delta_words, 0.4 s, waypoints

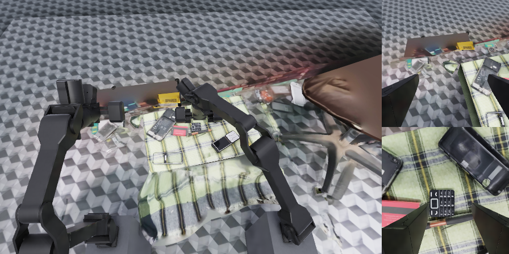R 11 808 556, -1 96 28, 100 1 3, 52. L -308 599 465, 0 67 74, 100 0 0, 86. Camera 862, -2 84 54, 100 3 0

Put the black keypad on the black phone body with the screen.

R left 11 down 43 near 6 tipnear 1 open 1 L right 0
